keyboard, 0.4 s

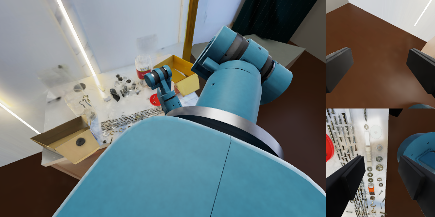R 12 730 500, 0 100 0, 34 1 -94, 45. L -665 797 -205, -67 67 32, 45 3 89, 72. Base. Head -63 54. Camera 841, 0 81 58, 100 0 0

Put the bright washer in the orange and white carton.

R> d1 f61 w6 k1 x16
